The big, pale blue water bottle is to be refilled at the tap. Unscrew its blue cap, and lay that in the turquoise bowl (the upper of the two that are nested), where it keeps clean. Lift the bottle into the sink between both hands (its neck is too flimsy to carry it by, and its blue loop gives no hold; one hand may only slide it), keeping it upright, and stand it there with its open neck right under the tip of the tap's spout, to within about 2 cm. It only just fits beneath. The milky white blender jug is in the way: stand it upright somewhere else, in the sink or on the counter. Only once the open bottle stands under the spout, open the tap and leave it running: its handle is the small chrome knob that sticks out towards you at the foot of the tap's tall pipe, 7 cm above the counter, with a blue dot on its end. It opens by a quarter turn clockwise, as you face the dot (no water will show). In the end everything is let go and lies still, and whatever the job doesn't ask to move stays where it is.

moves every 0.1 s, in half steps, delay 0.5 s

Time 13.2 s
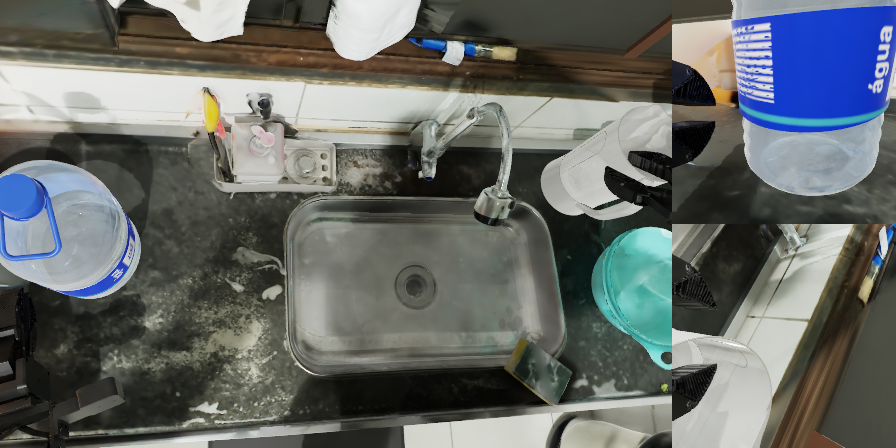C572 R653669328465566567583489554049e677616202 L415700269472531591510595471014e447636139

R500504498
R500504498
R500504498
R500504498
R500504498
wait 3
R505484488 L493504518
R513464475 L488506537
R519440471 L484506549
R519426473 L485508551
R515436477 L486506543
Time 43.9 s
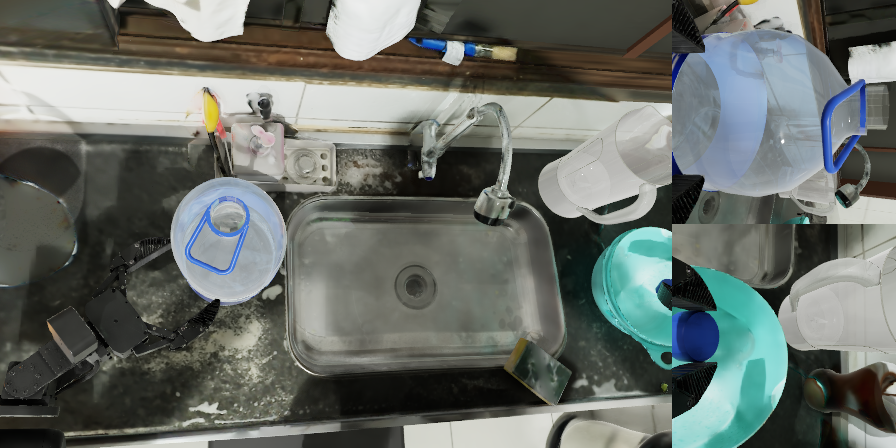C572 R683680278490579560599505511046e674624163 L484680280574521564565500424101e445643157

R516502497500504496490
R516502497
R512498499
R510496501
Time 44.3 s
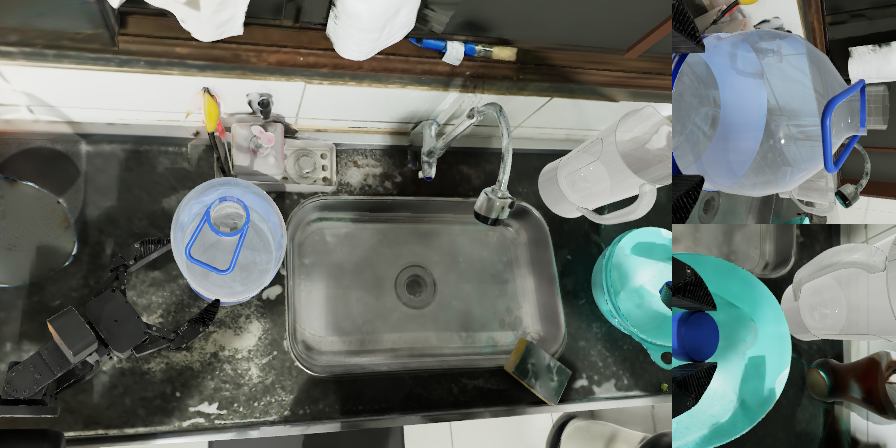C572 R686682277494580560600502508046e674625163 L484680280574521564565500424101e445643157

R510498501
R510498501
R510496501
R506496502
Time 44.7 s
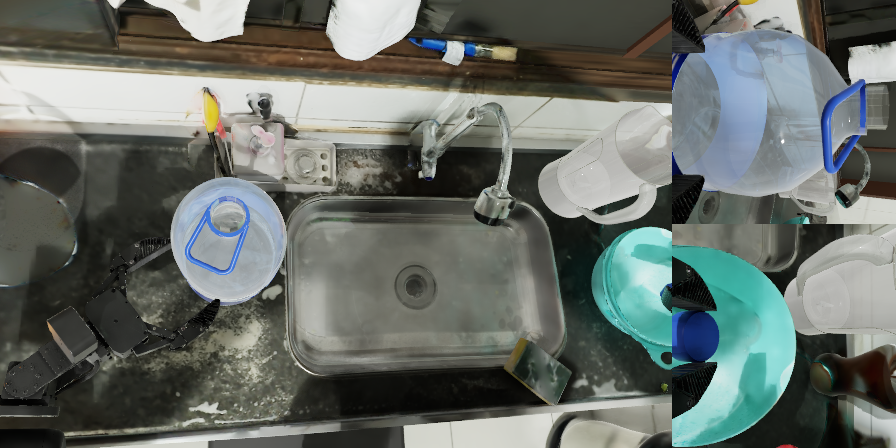C572 R687682276495580560600501507046e673625162 L484680280574521564565500424101e445643157

R504498500
hold
hold
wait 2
R500518506
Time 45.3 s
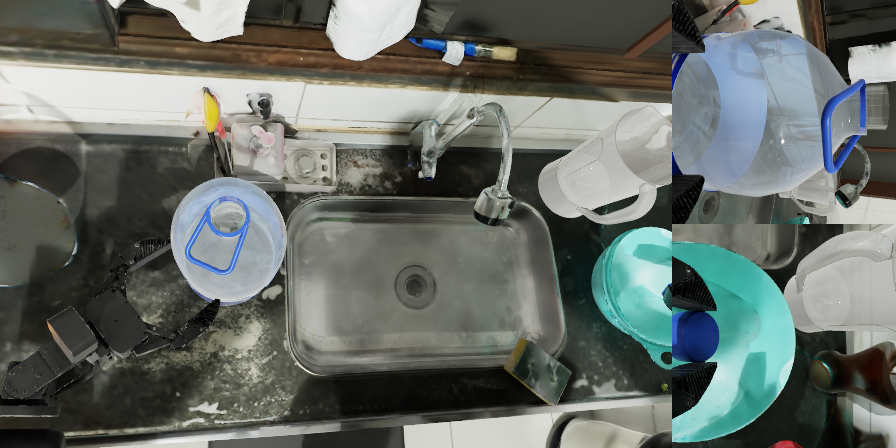C572 R688682277496580560600500506046e673625163 L484680280574521564565500424101e445643157

R500538510496500498490
R501558512494500500490
R499566520494500500490
R499550510
R497542512496498500490
R501544514
R499546510496500500490
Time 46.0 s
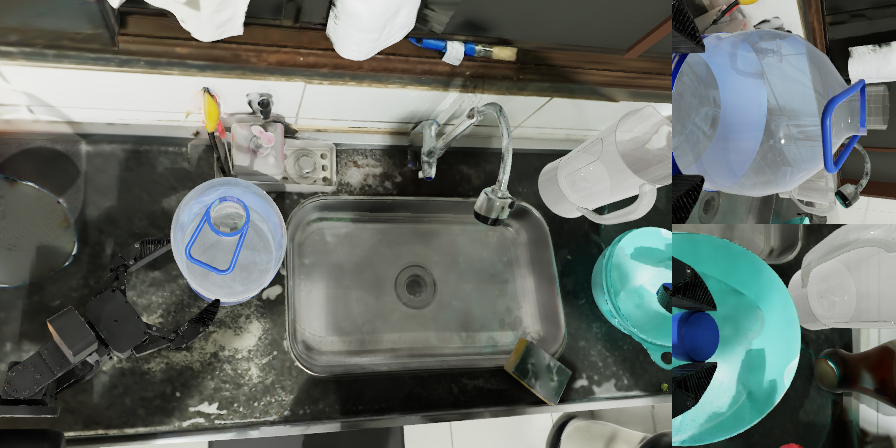C572 R688688279497581559600500506046e674626165 L484680280574521564565500424101e445643157

R498528504
R498518508
R500522508498500500490
R498524506
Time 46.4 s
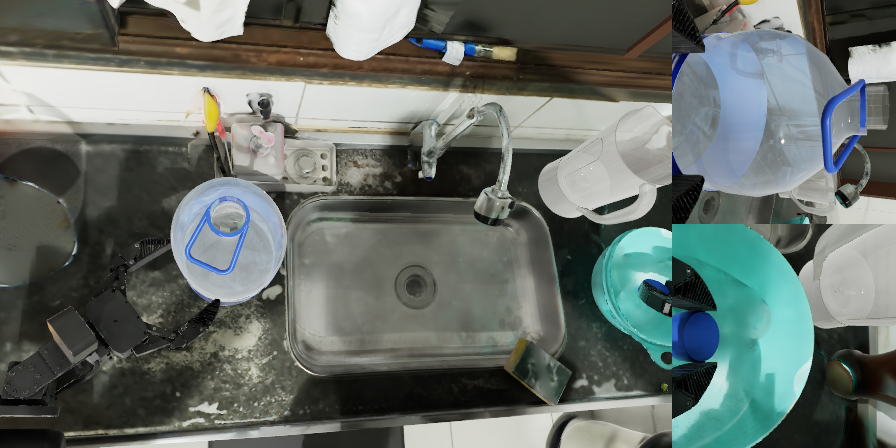C572 R689699281497583556600499506046e674627169 L484680280574521564565500424101e445643157

R500518508
R500512504
R498510502498500500490
R498508504
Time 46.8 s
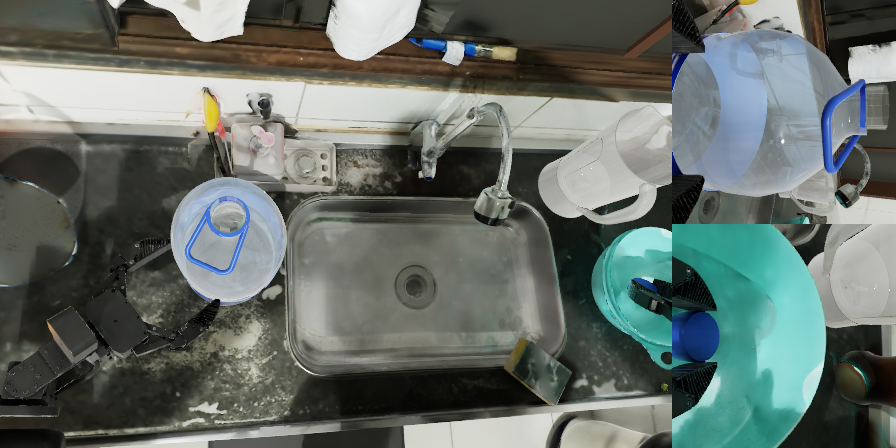C572 R688704282497584554600500506046e674628171 L484680280574521564565500424101e445643157

R500510504
R500510504
R498512504
R498508504
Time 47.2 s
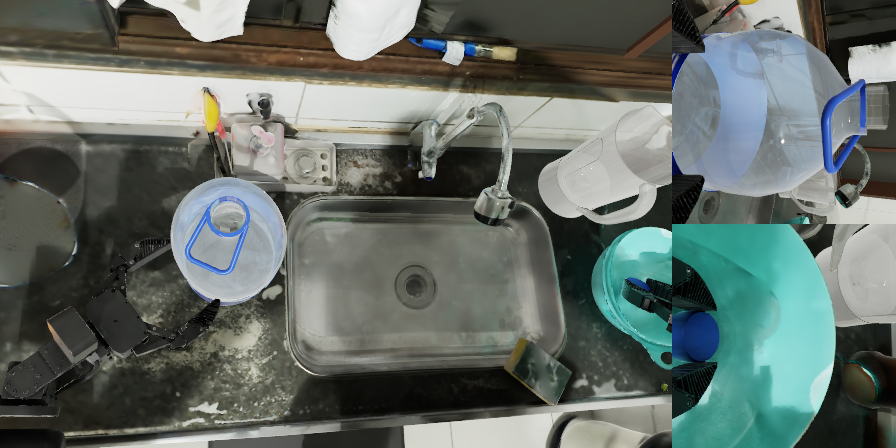C572 R688707283497584554600500506046e674628173 L484680280574521564565500424101e445643157

R498504502498500500519
R498500500498500500519
R500500502500500500517
R500500500500500500508
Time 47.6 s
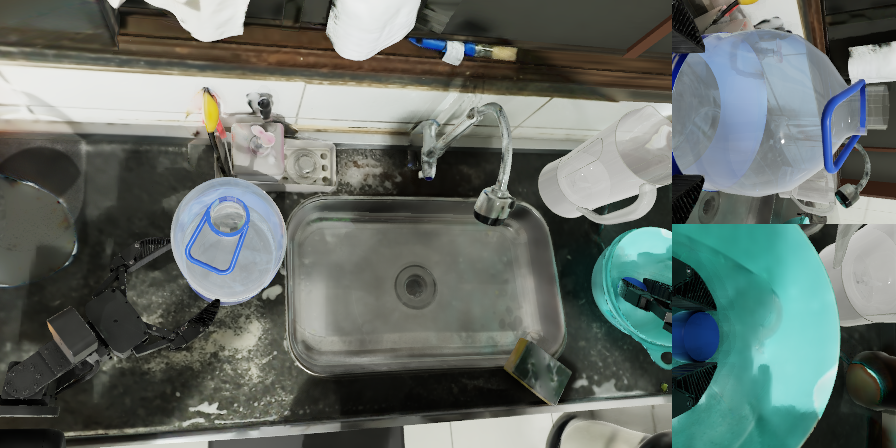C572 R688709284497584554600500506046e674629174 L484680280574521564565500424101e445643157

hold
hold
hold
hold
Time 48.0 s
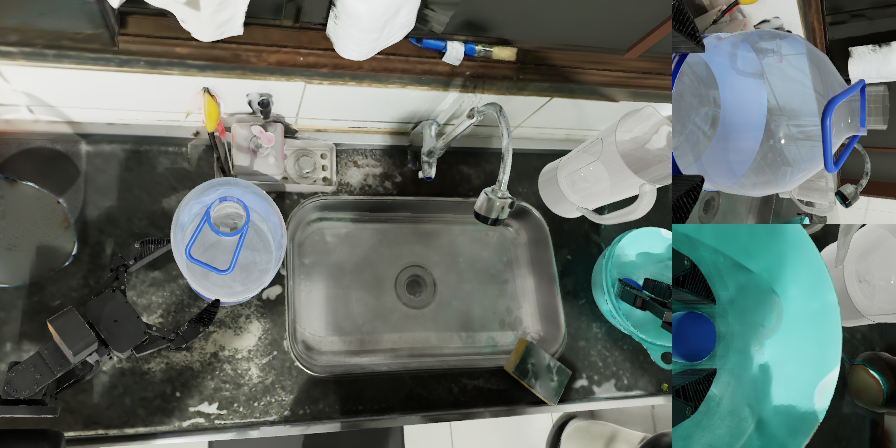C572 R688710284497585553600500506061e674629175 L484680280574521564565500424101e445643157

hold
hold
hold
hold
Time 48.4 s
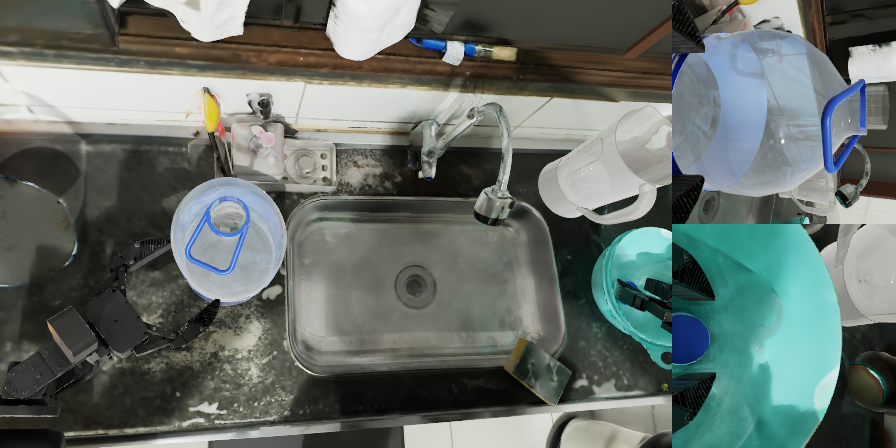C572 R688710284497585553600500506064e674629175 L484680280574521564565500424101e445643157

hold
hold
R500476496
R500454492
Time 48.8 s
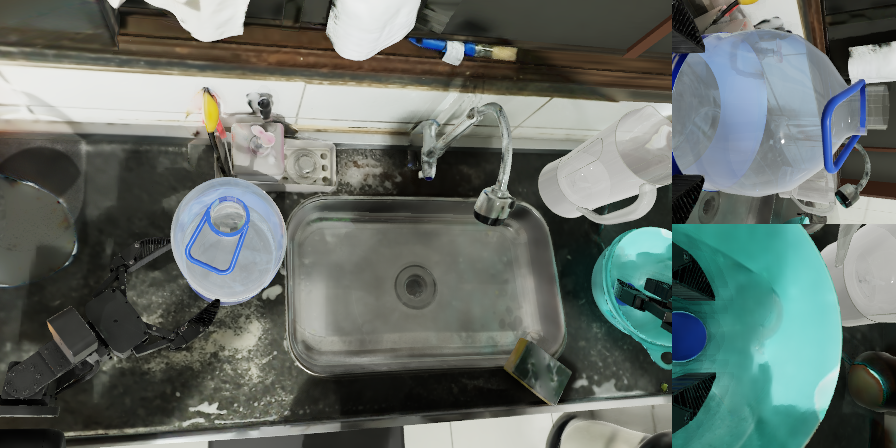C572 R688710284497585553600500506064e674629175 L484680280574521564565500424101e445643157

R501422490506496500512
R499406484510494500512
R493402478516492501531
R487406477520490503526
R467438484516488503525
R446466497512486505514
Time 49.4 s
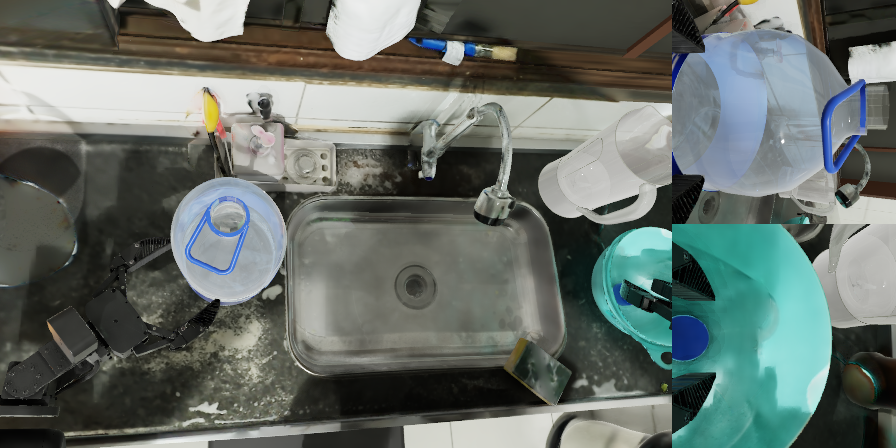C572 R688701282496584554600500507066e674627171 L484680280574521564565500424101e445643157

R432478499510486507507
R430486501508486508500
R426494506508486510500
R426500506506486510500
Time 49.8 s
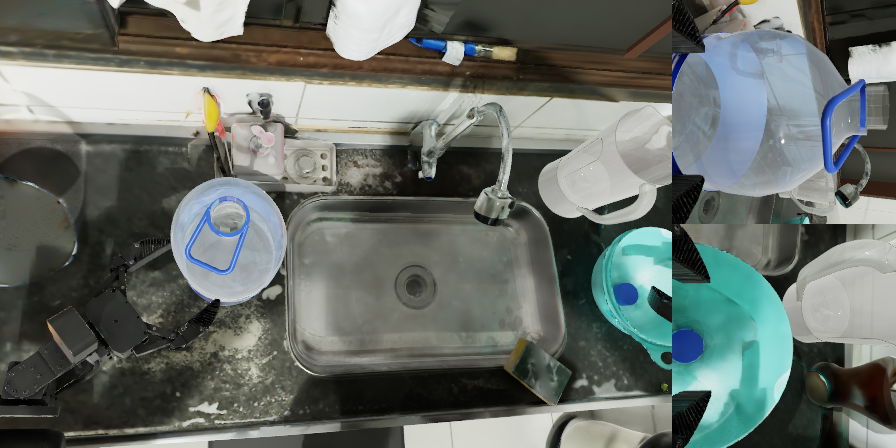C572 R684683279490577563599501514098e674624162 L484680280574521564565500424101e445643157

R452502502502490506500
R450498504504490506500
R436496507506488508500
R424500504506486510500
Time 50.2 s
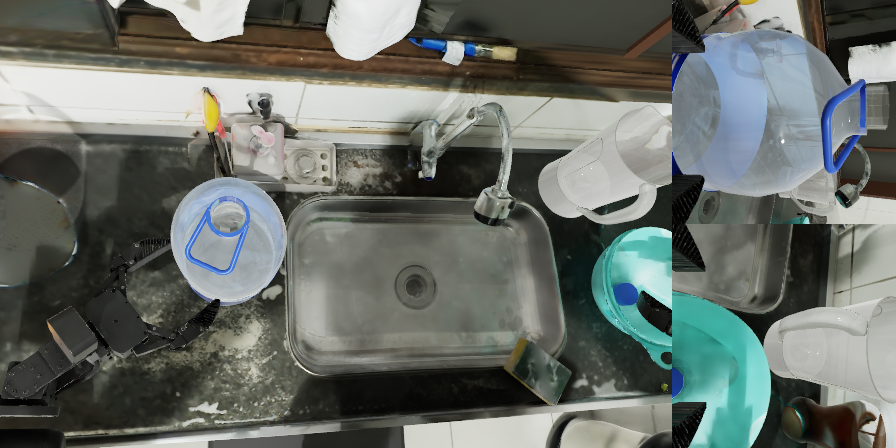C572 R669679280479572567597505525105e672625158 L484680280574521564565500424101e445643157

R450500502504492506500
R450500502504492508500
R436498505506490510500
R424500504506488510500
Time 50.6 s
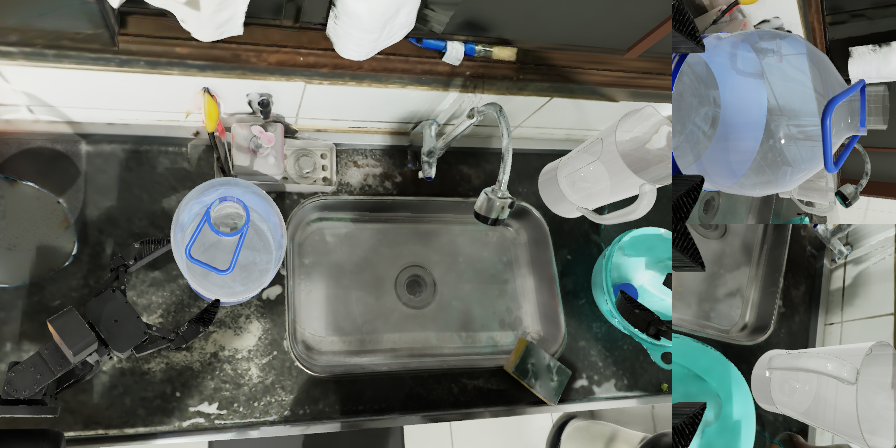C572 R658679281471568567594509533105e671627157 L484680280574521564565500424101e445643157

R450500502504492506500
R450500502504492508500
R438498503504490510500
R424500502504488510500
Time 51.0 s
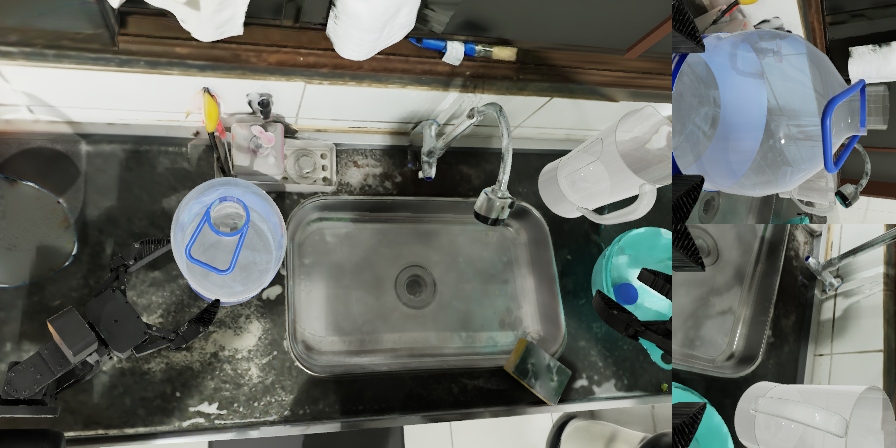C572 R646679281462564567591512540105e669629157 L484680280574521564565500424101e445643157

R450498502504492506500e486520505
R450500500504492508500e484522503
R436498501506492510500
R424500500507490512500
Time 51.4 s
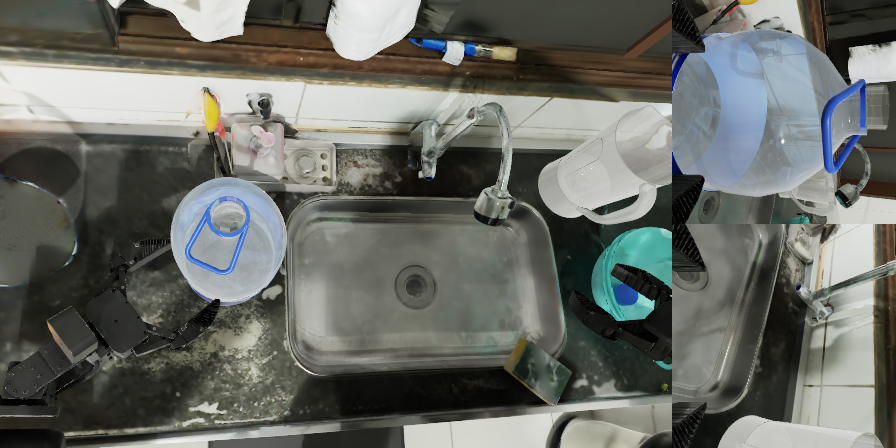C572 R634679282454560566587516546105e668631158 L484680280574521564565500424101e445643157

R450500500504492508500
R450500500504492506500
R436500501506492508500
R424500500506490510500
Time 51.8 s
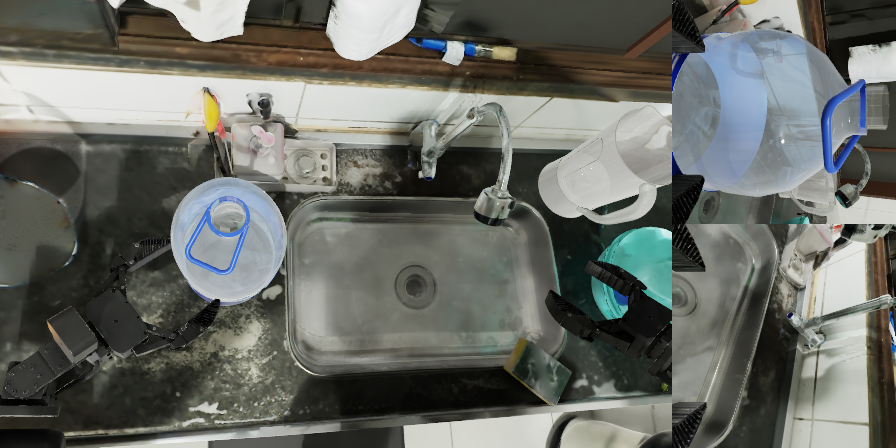C572 R622679282447554565583519552105e666634159 L484680280574521564565500424101e445643157

R450500498504494508500
R450500500504494508500
R436502499506492508500
R426502498506492510500
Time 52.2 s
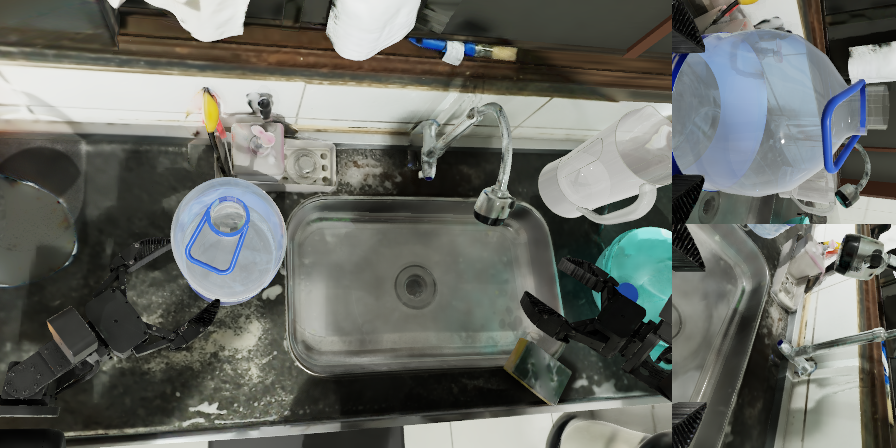C572 R610679282440549564579521558105e664637160 L484680280574521564565500424101e445643157

R452502498504496506500
R452502500504496506500
R438500499506494508500
R426502496506492508500
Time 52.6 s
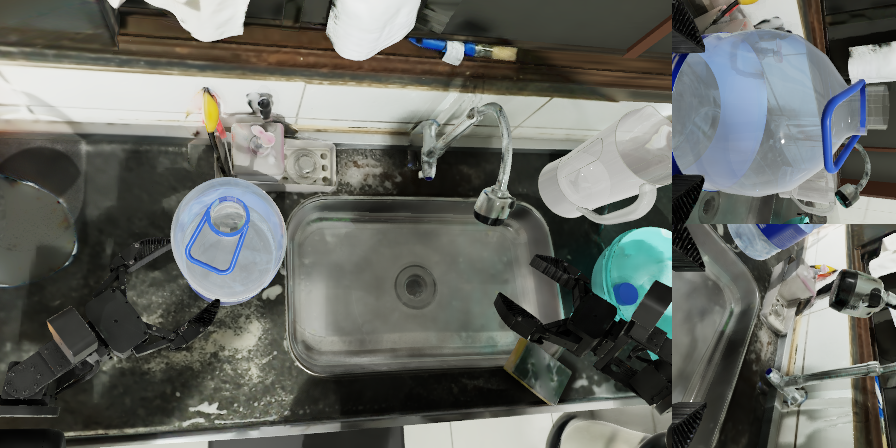C572 R598679282434543562574523563105e661641161 L484680280574521564565500424101e445643157

R452502498504494506500
R450500498504494506500
R438502499506494506500
R424502496508494508500
